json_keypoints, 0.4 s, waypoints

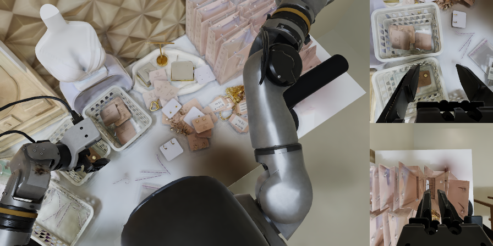R 270 -444 194, -1 -47 -88, -100 1 1, 11. L 299 86 105, 6 -52 -85, -100 -9 -1, 60. Camera 49 6 743, 29 -18 -94, -54 -84 0
{"right": {"points": [271.0, -387.1, 299.8, 285.2, -443.8, 193.8, 253.8, -443.4, 194.1]}, "left": {"points": [291.6, 148.7, 207.2, 259.0, 82.0, 104.8, 338.5, 89.5, 105.7]}}

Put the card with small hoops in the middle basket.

{"right": {"points": [270.9, -387.2, 299.8, 284.6, -443.8, 193.8, 254.1, -443.5, 194.0]}, "left": {"points": [240.5, -4.6, 207.0, 200.4, -30.6, 89.8, 279.1, -45.2, 93.5]}}
